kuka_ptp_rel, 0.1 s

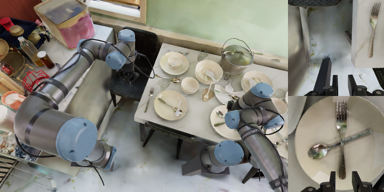R joints -79 -49 -144 -76 92 83, 227 -470 128, 0 0 -100, -95 -31 0, 28. L joints -105 -88 -103 -89 91 1, 375 149 233, -14 4 -99, -27 -96 0, 19. Camera -177 30 1049, 49 2 -87, 5 -100 0

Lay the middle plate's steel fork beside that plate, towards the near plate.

R: PTP_REL {A1 -0.06, A2 -0.15, A3 -0.72, A4 0.88, A5 0.09, A6 -0.09}
R: GRIP(28.0)
L: GRIP(19.0)
